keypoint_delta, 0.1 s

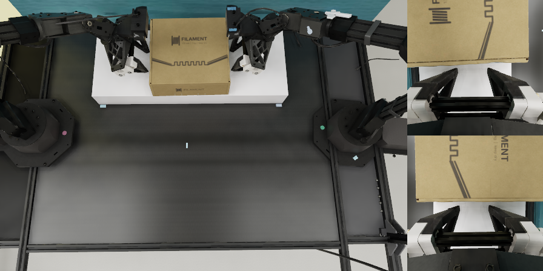R 95 755 420, -50 86 -3, -3 1 100, 56. L -154 751 412, 51 86 -1, -1 -1 -100, 56. Camera 863, 1 97 25, 100 -1 0

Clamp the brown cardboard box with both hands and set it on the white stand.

R531467499494498503496497503 L469469499505497503503496503
